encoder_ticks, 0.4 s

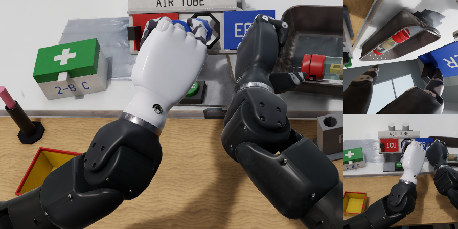R joints -43 -19 37 -1 -112 0 47, 572 -139 126, 66 -52 -55, 72 65 26, 89, tips 9 75 168, 8 174 172, -5 102 119, -25 104 120, -43 106 119. L joints -43 7 -48 -9 138 4 -45, 517 3 219, 90 35 -25, 43 -70 57, 41, tips -17 83 166, -18 147 177, -2 100 118, 18 103 120, 36 106 119. Camera 18 -210 693, 58 31 -76, 22 -95 -22
1562,1837,2471,2033,773,2046,2581,89,9,75,168,8,174,172,-5,102,119,-25,104,120,-43,106,119,1559,2126,1502,1941,3614,2094,1531,41,-17,83,166,-18,147,177,-2,100,118,18,103,120,36,106,119

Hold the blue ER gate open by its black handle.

1562,1837,2471,2033,773,2046,2582,93,9,76,168,8,174,172,-5,102,119,-25,104,120,-43,106,119,1563,2126,1502,1976,3618,2124,1558,0,-17,83,166,-18,147,177,-2,100,118,18,103,120,36,106,119
